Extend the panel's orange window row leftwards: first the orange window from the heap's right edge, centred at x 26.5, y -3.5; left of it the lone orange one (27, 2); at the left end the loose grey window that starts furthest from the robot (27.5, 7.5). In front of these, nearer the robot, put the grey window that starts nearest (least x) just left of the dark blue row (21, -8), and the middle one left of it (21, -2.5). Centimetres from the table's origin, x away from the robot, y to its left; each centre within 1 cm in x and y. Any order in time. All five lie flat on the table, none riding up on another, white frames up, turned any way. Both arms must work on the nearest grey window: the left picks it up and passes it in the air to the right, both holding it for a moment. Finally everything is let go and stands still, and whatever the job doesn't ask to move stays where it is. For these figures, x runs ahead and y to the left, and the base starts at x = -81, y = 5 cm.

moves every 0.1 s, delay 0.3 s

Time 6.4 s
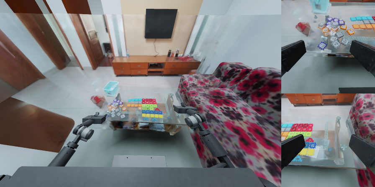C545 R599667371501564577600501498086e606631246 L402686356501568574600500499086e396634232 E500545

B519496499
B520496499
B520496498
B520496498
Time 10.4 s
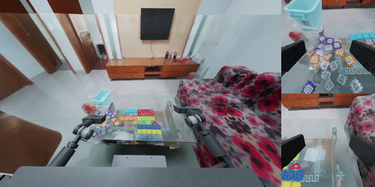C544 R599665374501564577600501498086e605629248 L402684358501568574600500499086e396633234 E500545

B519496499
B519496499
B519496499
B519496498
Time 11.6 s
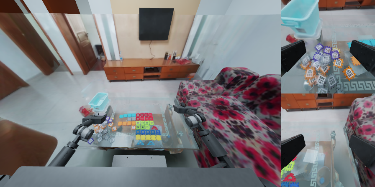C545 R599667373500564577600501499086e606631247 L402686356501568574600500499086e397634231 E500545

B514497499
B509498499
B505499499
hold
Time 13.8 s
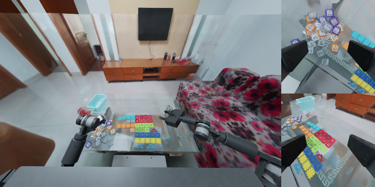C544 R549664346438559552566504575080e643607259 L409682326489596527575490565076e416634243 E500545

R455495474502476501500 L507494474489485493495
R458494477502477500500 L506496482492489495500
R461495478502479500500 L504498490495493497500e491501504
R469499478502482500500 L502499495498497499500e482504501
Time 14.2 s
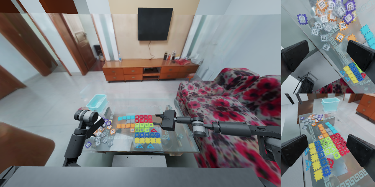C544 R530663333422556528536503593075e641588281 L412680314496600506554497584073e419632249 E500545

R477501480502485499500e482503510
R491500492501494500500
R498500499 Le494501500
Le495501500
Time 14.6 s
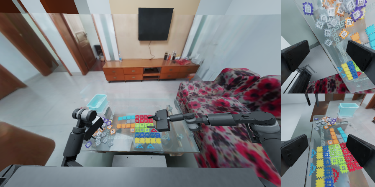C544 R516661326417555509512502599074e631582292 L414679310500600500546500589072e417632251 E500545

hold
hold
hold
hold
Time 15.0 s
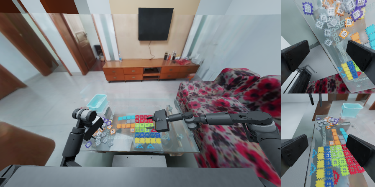C544 R514661325417555507509501600074e629583292 L414679310500600500546500589072e416632251 E500545

R500507500e500506501 L500507500e499507500
R500514500e500513501 L500514500e499514500
R500518500e500517500 L500518501e499517499
R500517499e501517500 L500517500e500519501
R500518500e501519500 L500518500e500520501
R501518500e500518500 L500518500e500518500
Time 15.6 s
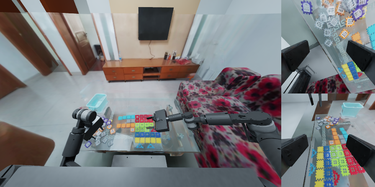C544 R516659323417555507509501600074e631580290 L415676307500600500546500589072e417630248 E500545

R500518500e500517500 L500517500e500518500
R500518500e500518500 L500517500e500518500
R500518500e500518500 L500518500e500518500
R500518500e500517500 L500518500e500518500
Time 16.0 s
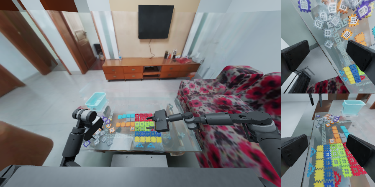C544 R515659324417555507509501600074e630580291 L414677309500600499547501589072e416630250 E500545

R500518500e500517500 L500518500e500518500
R500518500e500518500 L500518500e499518500
R500518501e500518500 L500518500e499518500
R500518501e500518500 L500518500e500518500
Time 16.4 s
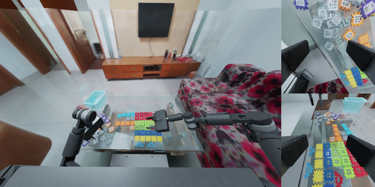C545 R516660321417555507510501600074e631581287 L416677306500600499547501588072e417631247 E500545

R500518500e500517500 L500517500e500518500
R500517500e500517500 L500517500e500518500
R500517500e500518500 L500518500e500518500
R500518500e500518500 L500518500e500518500
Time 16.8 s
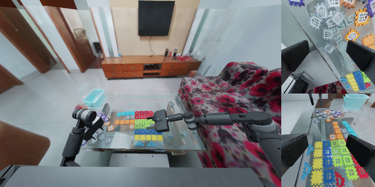C544 R511659323417555507509501600074e626580291 L410677308500600500546500589072e412630249 E500545

R500518500e500518500 L500518500e500518500
R501518500e500518500 L500518500e500518500
R501518500e500518500 L500518500e500518500
R500518500e500518500 L500518500e500517500
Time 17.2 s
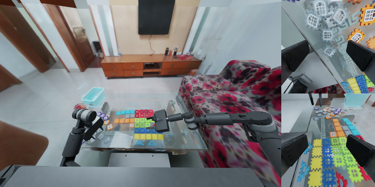C544 R511660321417555506508501600074e626581290 L410678305500600500545500589072e413631246 E500545

R500518500e499518500 L500518500e500517500
R500512500e500511500 L500512500e500512500
R500506500e500506500 L500505500e500506500
R500502500e500503500 L500502500e500504500
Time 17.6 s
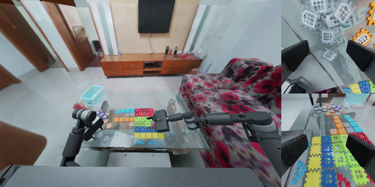C545 R513661323417555507509501600074e628582290 L412679308500600500546500589072e414632249 E500545

R500503500e500503501 L500503500e500504501
R500503500e500503501 L500503500e501505501
R500503500e501503501 L500503500e501506501
R500503500e500503501 L500504500e500505500
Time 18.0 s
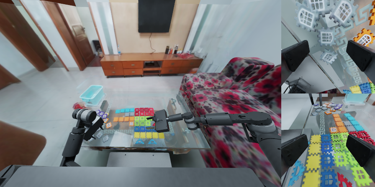C544 R516659325417555506508501600074e631580293 L416676309500600500546500589072e418630250 E500545

R500503500e500503500 L500503500e500504500
R500502500e500503500 L500503500e500504500
R500503500e500503501 L500502500e500505501
R500503500e500503501 L500502500e501506501
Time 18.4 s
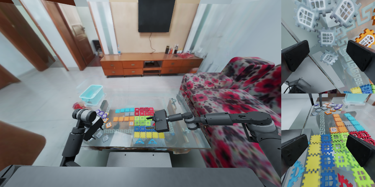C544 R516659325416555506508501600074e631580294 L416676309500600500546500589072e418630250 E500545

R500503501e500503500 L500504500e500505500
R500503500e500503500 L500503500e500504500
R500503500e500503500 L500503500e501505500
R500503500e501503501 L500503500e501505501
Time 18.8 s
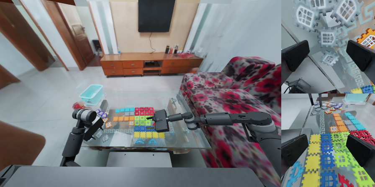C544 R515660326417555507509501600074e630581293 L414677310500600499546501589072e416630251 E500545

R500503500e500503500 L500503500e500505500
R500502500e500503500 L500502500e500504500
Re500502500 Le500503500
Re500501501 Le500503501
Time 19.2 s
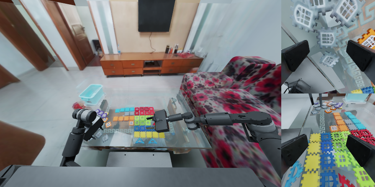C544 R515660326417555507508501600074e630581293 L414677310500600499546501589072e416630251 E500545

Re500501501 Le500503501
Re500501501 Le501503501
Re500501501 Le501503501
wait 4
L499505499
L499509498501500499500
L499513498e482505492
L499514499e478505494
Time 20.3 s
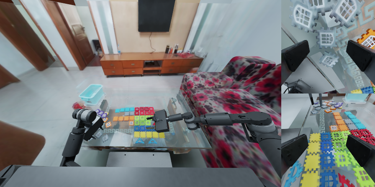C544 R515660326417555507508501600074e630581293 L414677311500600500546500589072e416631251 E500545

L499512499
L500510499
L500507500
L500504500e486501500
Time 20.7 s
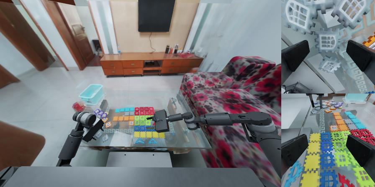C544 R515660326417555507508501600074e630581293 L414682310501600501546499589072e410632248 E500545

L500502500500501500471e486501501
L499501500500501500471
L500500500500500500490
L500500500500500500494
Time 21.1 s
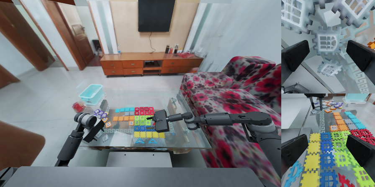C544 R515660326417555507508501600074e630581293 L414685310501600501546499589063e408632247 E500545

L500500500500500500494
L500500500500500500494
L500500500500500500504
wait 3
L500493500
L500486500
L502482501
L505481501500499500500
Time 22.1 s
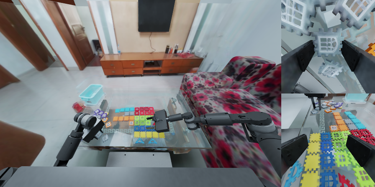C544 R515660326417555507508501600074e630581293 L413684310500600500546499589049e407632248 E500545

L520488505500494500500e506498511
L534495508500490500500e513497511
L549499510500487500500
L560499513500483500500
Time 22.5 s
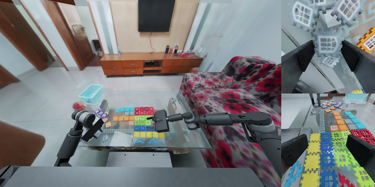C544 R515660326417555507508501600074e630581293 L416677310500600500544500590049e409631251 E500545

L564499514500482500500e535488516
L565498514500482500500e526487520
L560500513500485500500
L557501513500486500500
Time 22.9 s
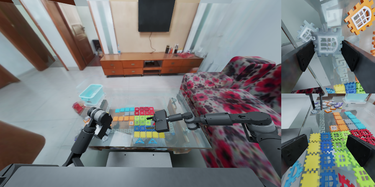C544 R515660326417555507508501600074e630581293 L438677315500600500522500598049e421628256 E500545

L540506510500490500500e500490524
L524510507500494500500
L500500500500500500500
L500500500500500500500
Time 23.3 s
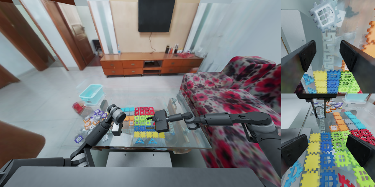C544 R515660326417555507509501600074e630581293 L462677320501600500499500600045e428623265 E500545

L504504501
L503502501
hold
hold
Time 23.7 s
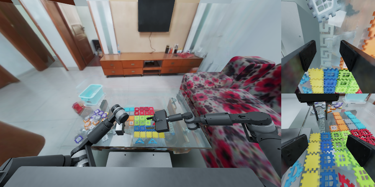C544 R515660326417555507508501600074e630581293 L465679321500600500495500600044e428622268 E500545

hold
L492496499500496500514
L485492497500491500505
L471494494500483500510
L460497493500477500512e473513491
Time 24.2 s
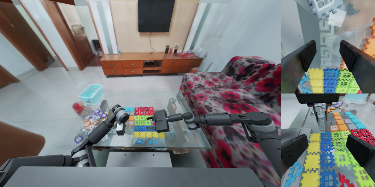C544 R515660326417555507508501600074e630581293 L465679321500600500494500600049e427622268 E500545

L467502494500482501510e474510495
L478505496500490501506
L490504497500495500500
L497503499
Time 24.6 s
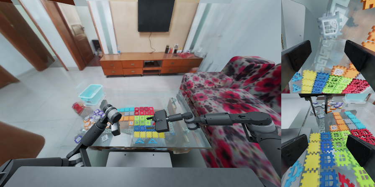C544 R515660326417555507508501600074e630581293 L453676319500600501468500595066e422625265 E500545

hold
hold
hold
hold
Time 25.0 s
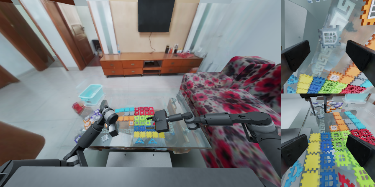C544 R515660326417555507508501600074e630581293 L449678318500600501462500593069e419626263 E500545

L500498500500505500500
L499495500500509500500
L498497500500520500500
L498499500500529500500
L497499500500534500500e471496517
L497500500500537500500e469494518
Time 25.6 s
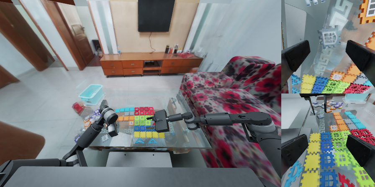C544 R515660326417555507508501600074e630581293 L449677318500600500473500596069e417626264 E500545

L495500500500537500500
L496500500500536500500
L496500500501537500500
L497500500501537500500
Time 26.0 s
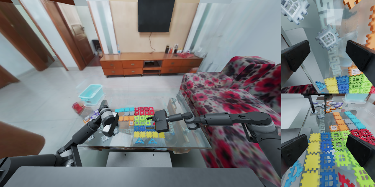C544 R515660326417555507508501600074e630581293 L448677317500600500525500597069e407625270 E500545

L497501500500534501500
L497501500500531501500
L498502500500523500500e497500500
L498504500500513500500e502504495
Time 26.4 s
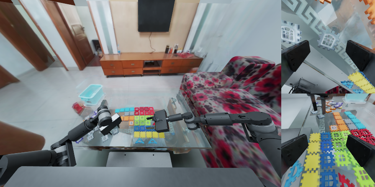C544 R515660326417555507508501600074e630581293 L447676317500600500573499568069e399622275 E500545

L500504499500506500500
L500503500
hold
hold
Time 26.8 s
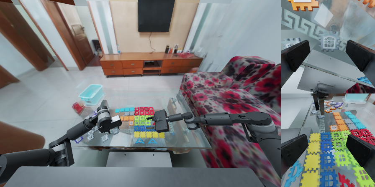C544 R515660326417555507508501600074e630581293 L446677318500600501590500544069e396621276 E500545

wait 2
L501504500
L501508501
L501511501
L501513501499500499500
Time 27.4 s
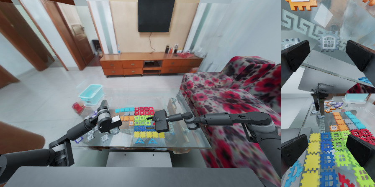C544 R515660326417555507508501600074e630581293 L446678318500600501590500543069e396621276 E500545

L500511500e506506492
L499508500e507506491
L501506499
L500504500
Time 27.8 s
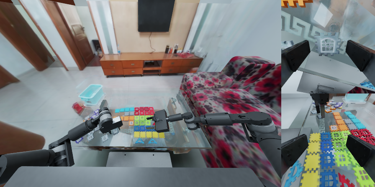C544 R515660326417555507508501600074e630581293 L446682318501600500590499543069e397621275 E500545

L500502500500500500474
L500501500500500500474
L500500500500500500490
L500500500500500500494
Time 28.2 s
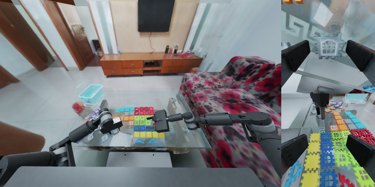C544 R515660326417555507508501600074e630581293 L446685318501600500590500543061e398623273 E500545

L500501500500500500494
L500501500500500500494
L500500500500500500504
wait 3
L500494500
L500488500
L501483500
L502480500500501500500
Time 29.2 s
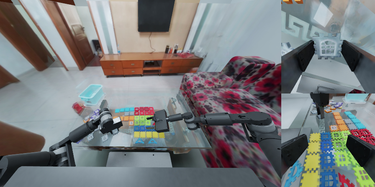C544 R515660326417555507508501600074e630581293 L446684318500600500590500543050e398623273 E500545

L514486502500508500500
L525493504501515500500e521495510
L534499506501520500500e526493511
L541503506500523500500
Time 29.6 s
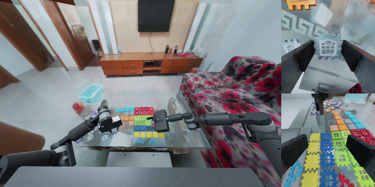C544 R515660326417555507508501600074e630581293 L447678318500600499592500540049e400621275 E500545

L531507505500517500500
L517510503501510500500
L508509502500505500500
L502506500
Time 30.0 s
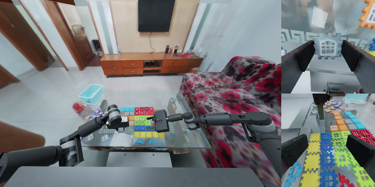C544 R515660326417555507509501600074e630581293 L461678320500600500599500512049e409618280 E500545

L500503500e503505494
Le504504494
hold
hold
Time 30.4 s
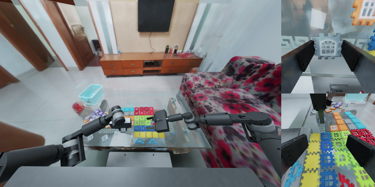C544 R515660326417555507508501600074e630581293 L464681321500600500600500505049e411617281 E500545

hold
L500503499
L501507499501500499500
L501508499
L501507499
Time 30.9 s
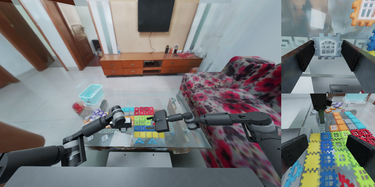C544 R515660326417555507508501600074e630581293 L464681321500600500600500506049e412618280 E500545

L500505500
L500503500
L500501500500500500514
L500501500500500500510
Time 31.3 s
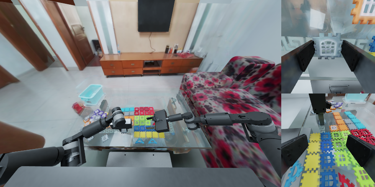C544 R515660326417555507508501600074e630581293 L465684320501600501600499505049e412619279 E500545

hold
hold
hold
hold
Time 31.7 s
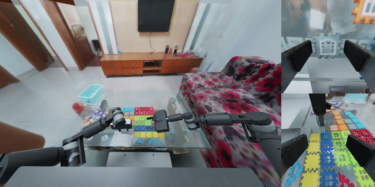C544 R515660326417555507508501600074e630581293 L465684320501600501600499505060e412619279 E500545

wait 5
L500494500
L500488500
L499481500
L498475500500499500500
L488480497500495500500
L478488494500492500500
